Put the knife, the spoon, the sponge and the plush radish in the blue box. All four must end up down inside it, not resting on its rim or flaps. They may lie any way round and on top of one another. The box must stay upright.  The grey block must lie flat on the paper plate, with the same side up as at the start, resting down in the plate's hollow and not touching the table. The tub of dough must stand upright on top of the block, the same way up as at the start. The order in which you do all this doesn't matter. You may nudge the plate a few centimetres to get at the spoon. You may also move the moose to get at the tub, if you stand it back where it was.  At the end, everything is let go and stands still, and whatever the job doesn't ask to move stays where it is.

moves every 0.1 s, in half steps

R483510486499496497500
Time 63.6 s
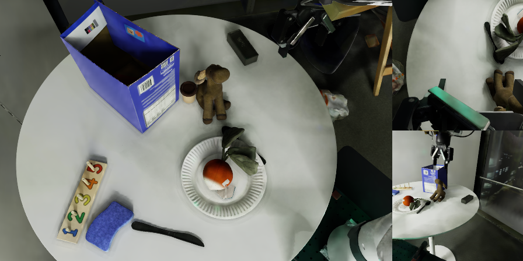C563 R556630361502599484408495460088e612556267

R466520471501490496500
R433538445500480493493
R408552426499474490493
R389564411500470488489
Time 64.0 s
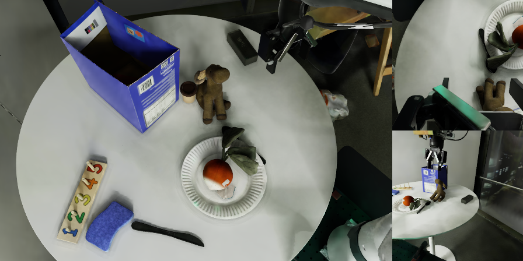C563 R547635353507598483413498451080e611556267

R380572405502468487494
R378574404500466486490
R378574404500466486494
R381574408497468486490
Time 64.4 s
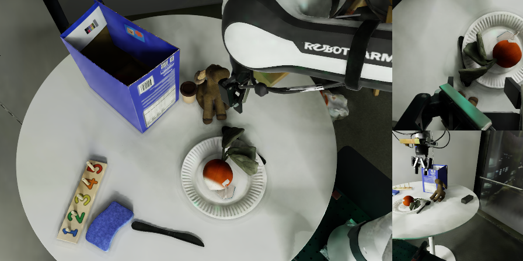C563 R529646337517597484424503436069e605556270

R379574412497468486494
R377572413495468485491
R371568416495468485495
R367566418494466484490
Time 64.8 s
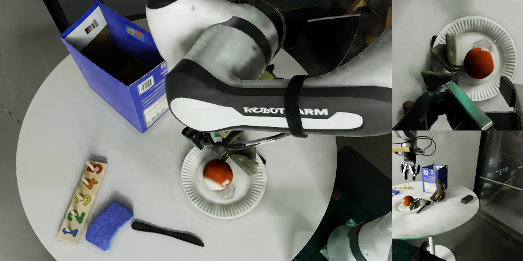C563 R512657320527595485437506423058e595558276

R364566419494466484495
R361568420491468485490
R363568418490468482495
R364566416489468481489
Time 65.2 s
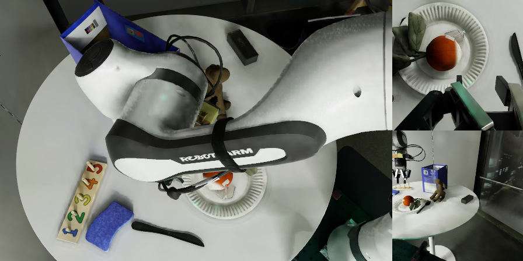C563 R494668305535593486452505412048e578563284

R364566416489468481494
R368562421488472482490
R373560424488474482500
R389550440489478483493
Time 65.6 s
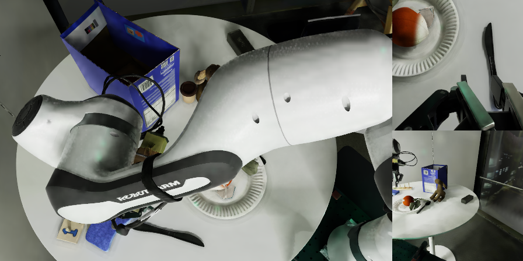C563 R477677291544589487468502405037e559575290

R401542450491482485500
R419532464493486488500
R430524471494488491500
R452510486497492493500
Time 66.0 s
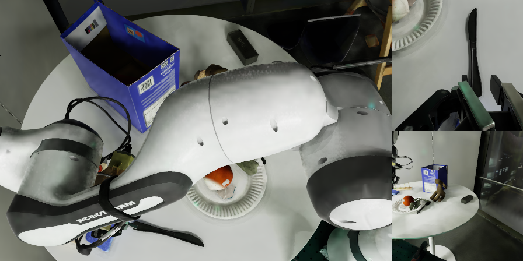C563 R467684284550586487475500403035e546588290

R469500496498496496500
R481494504
R487490508
R491490506
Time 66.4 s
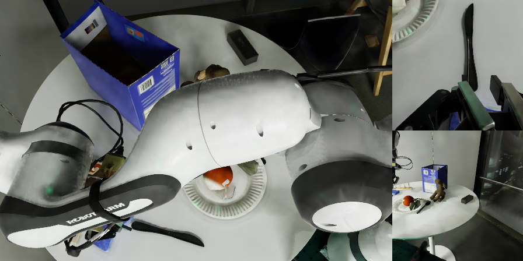C563 R464684284551585486475499403035e543591290

R494492506
R495496504
hold
hold
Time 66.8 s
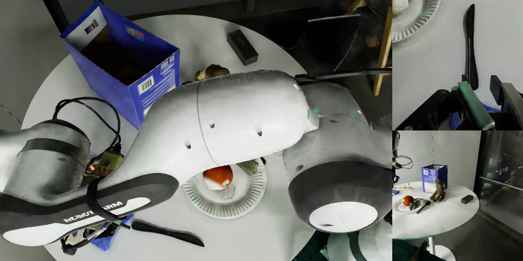C563 R464683284551585487475500403035e542592290

hold
hold
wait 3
R514516497
R527536491
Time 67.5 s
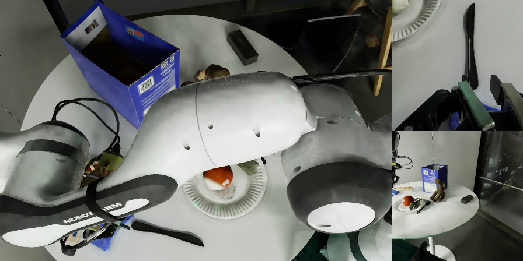C563 R464684284552585487476500403035e542593290

R541556488
R549572487
R551572491
R552564493
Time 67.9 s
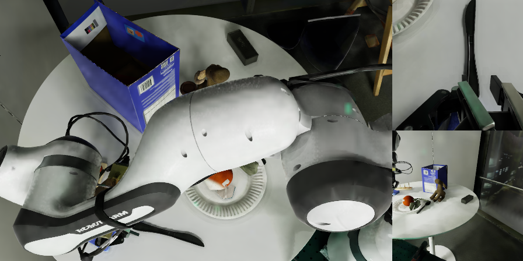C563 R468694282553584487477499403035e542593291

R548552496
R544542498504502505500
R535522501504502505500
R527508503504502505500
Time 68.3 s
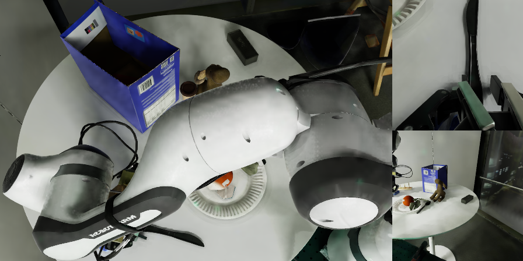C563 R471700281553584487477499403035e543592291

R526508505
R523508505
R521508504503504502465
R521508504502504501465
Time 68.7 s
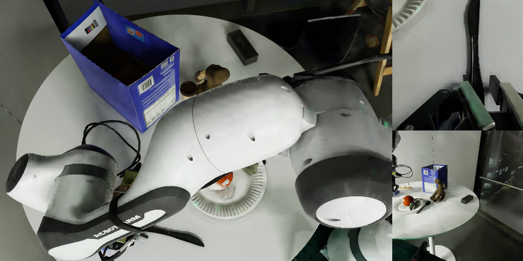C563 R472700281551585487477499403028e545590291

R521508501503502499468
R518508495501502498477
R514508490499502497482
R508508491499502497482
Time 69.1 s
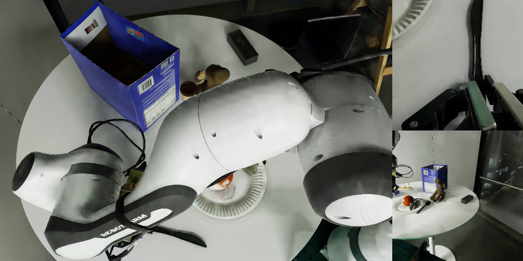C563 R474700282551585488476500403018e546588291

R500500500500500500482
R500500500
hold
hold
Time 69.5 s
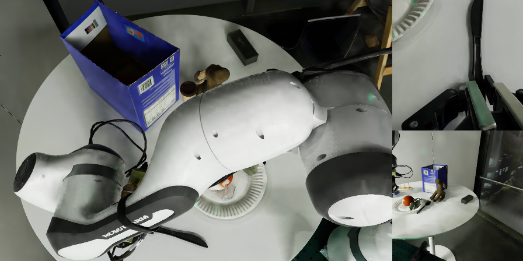C563 R474700282550586488477501403018e547587291

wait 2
R496500499
R504476501
R512452500
R520416506
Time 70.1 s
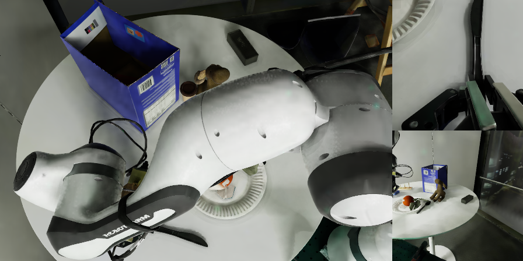C563 R474698283550586489476501403018e548586291

R527384510
R519358536498498506490
R508348560500496514490
R495348588500492522490
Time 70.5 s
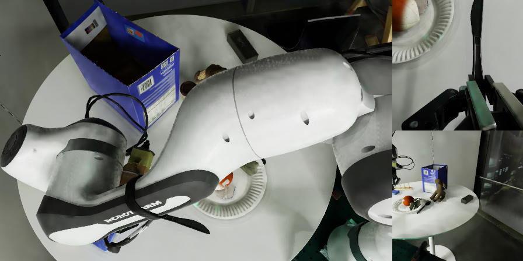C563 R475684288547588490476502403018e554579290

R490352603503492525490
R485356612504490527490
R480360616506488528490
R471362617508488529490
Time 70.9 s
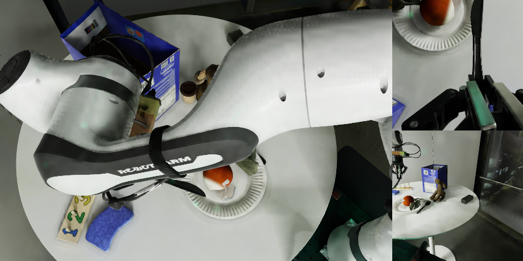C563 R472661307532594494478502402018e565571290

R465362620509486530490
R461362623511486531490
R457364625511486531490
R456364626511486531490
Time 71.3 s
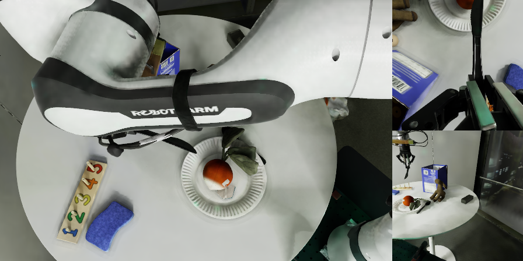C563 R468641325517599501482504402018e571568290

R453366627511486531490
R453368631512486529490
R452372633512486529490
R447380640512486529490
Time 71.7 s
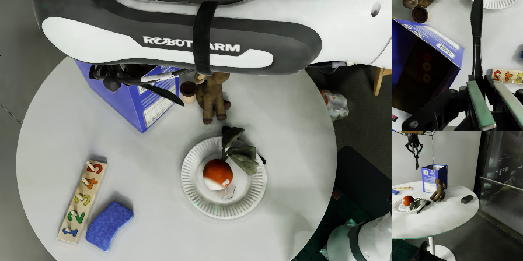C563 R464622344501600508485508401018e572568293

R441390645511486531490
R437416652510484528490
R436440654509484527490
R438480639506486520490
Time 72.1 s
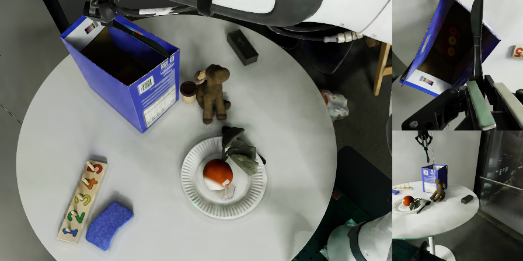C563 R459608365486598514489512401018e569572299

R442512622504488517490
R450530592501490510490
R458536568500492507490
R467522540499492504490
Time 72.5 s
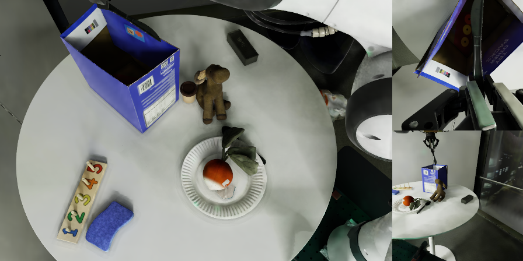C563 R454613378481597514491513401018e564578306

R476508522501494503490
R482496512501494503490
R486492507
R487494506
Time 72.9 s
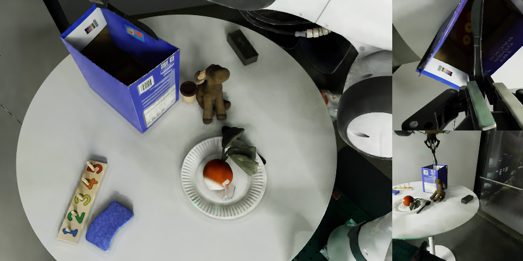C563 R453613380481597514491513401018e563580307

R487496506
R490498505
R492496505
R498494503
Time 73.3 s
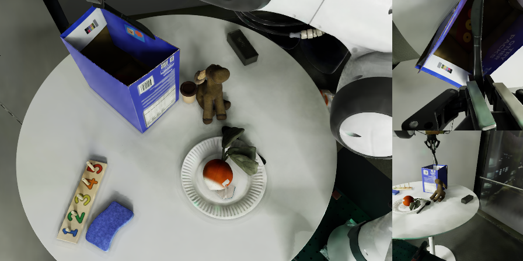C563 R451614381479597514493513401018e562582308

R502492501
R503494499
R503496499
hold
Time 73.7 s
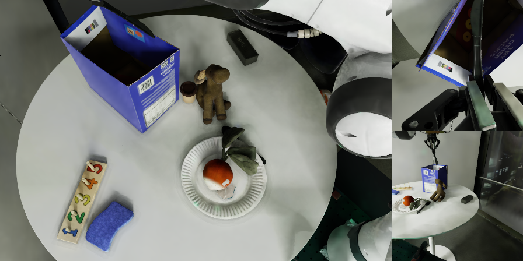C563 R451613381479597514493512401018e561582309

hold
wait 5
R502526501
R501550503498500496490
R501580506496500495490
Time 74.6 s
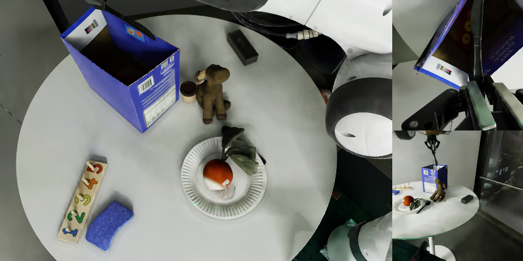C563 R451616380481597513494512401018e561583309

R502600508497502493490
R502618508495502492490
R504626505494502491490
R505630503494502491490
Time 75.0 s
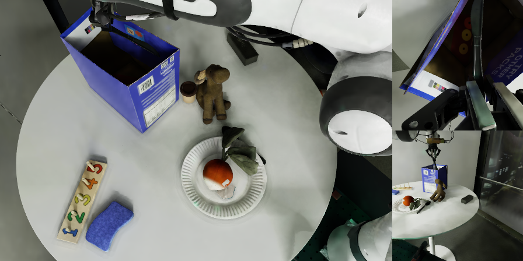C563 R451633381487599509495509401018e560585310

R503630502494502491490
R503630502494502491490
R504628501492502490490
R503628502492504490490
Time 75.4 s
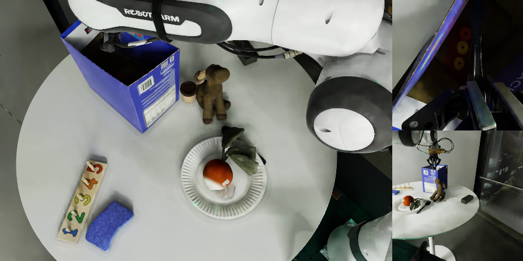C563 R452651381493600505496505400018e558588312

R502628501494504491490
R499620502494504494490
R497612501494504494490
R497590501496504495490
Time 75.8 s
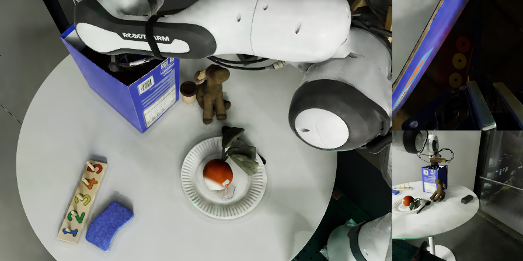C563 R453672381499600500496500400018e554595316

R496570502498504496490
R492538505
R491514506
R490500508502504504514
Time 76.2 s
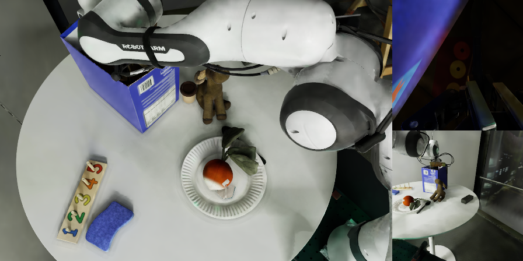C563 R453679380502600498496498400018e553598317

R491494506502504504513
R491496506502504504513
R492496505503504502506
R494498506
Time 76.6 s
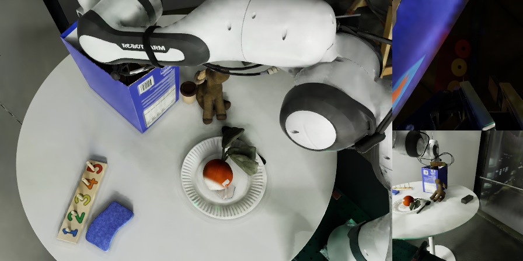C563 R453678381501600499495499400031e553598317

R496500502
hold
hold
hold
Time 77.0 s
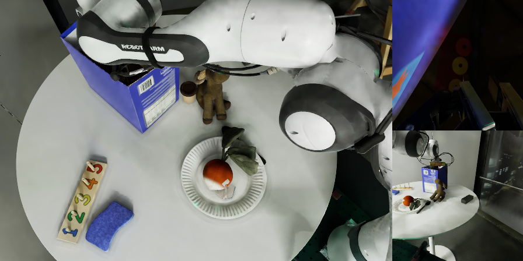C563 R452678381500600500494500400031e553598317

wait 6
R500476500501500503500
R500452500501500506500
R500410500506500509500
R504374498507500512500
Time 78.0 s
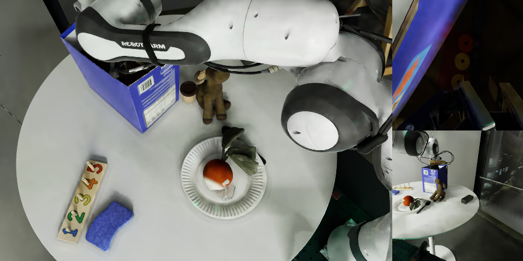C563 R451673382498600502494502400031e554596316

R506350494508500513500
R511344490506500513500
R515346481504502512500
R518352476502502511500
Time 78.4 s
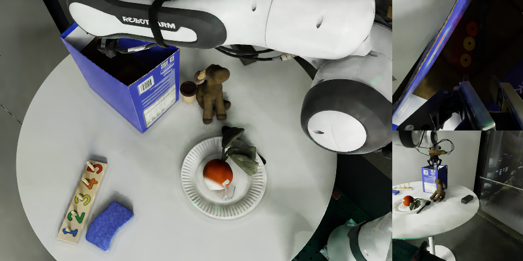C563 R449653384491599509493509401031e557589313

R513382432501526506506
R508408393501548503506
R503446352501568498510
R505474331502578494505
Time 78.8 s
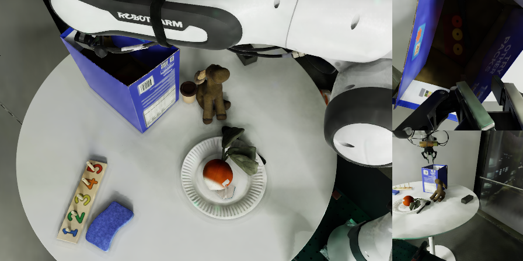C563 R446636371488598514469510405040e559581305

R515492331505586492510
R520500337508588491507
R526514343512590493511
R525524347513590494506
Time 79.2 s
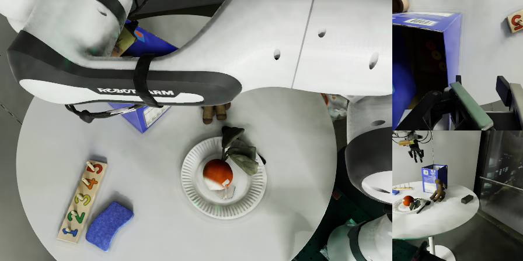C563 R443637345498598521432514428053e559576293

R524540349515590495511
R523554350517590499506
R521568354519588500511
R520578356521586501505
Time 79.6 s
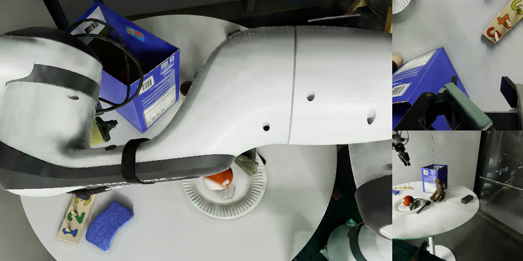C563 R443645321507596528407517467064e556576284

R517588361522584503511
R511596366524582504506
R506606370526578505510
R502610375527576506505
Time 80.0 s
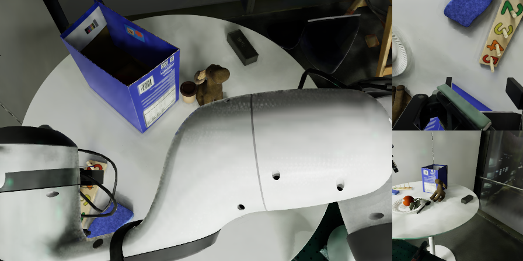C563 R442658302515593533401514505073e551579277

R500606386527570506508
R498600394526566507505
R494582410523556505506
R492570424520550506500
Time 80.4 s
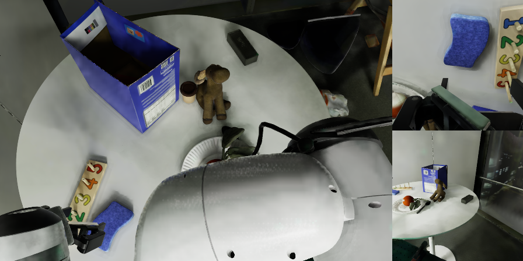C563 R442676282523589540409505541083e543588268

R492550442517538504500
R492538457512530503500
R496520476507520500500
R499506490502512497500
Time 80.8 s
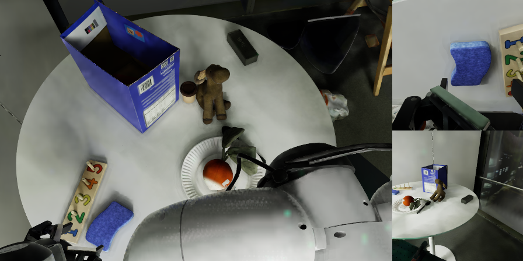C563 R441683275526587542416498554084e539594263

R501496498501506496500
R504494501499504494500
R506494499498504496500
R508496495497502493500
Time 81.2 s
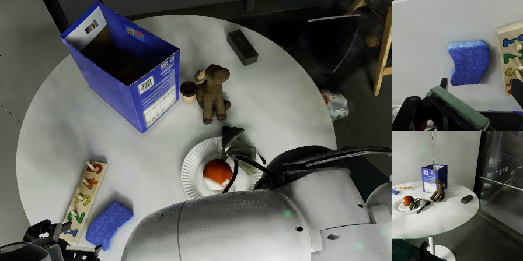C563 R441682276526587543417498555084e538596263

R506498494
R504502493
R503504492
R502502494
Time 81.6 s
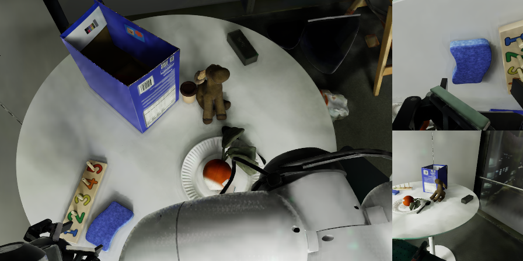C563 R441682276528586542417500556084e537597263

R501500496
hold
hold
hold
